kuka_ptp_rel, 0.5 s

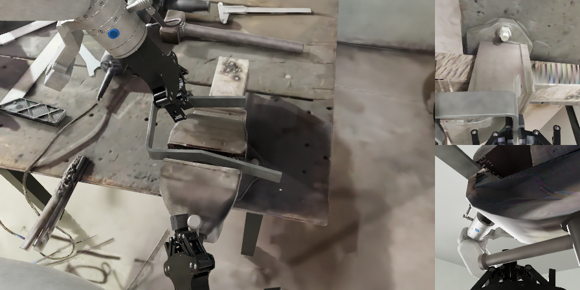R joints -56 54 -33 -137 125 -12 56, 216 -101 159, 88 38 28, 3 56 -83, 0. L joints -124 19 116 -95 78 -46 22, 402 -63 171, 9 -44 -89, 98 21 -1, 5. Camera 63 -188 626, 51 12 -85, 20 -98 -2

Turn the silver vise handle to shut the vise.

R: PTP_REL {A1 -8.23, A2 -5.98, A3 12.60, A4 11.73, A5 9.35, A6 13.30, A7 5.34}
L: GRIP(0.0)
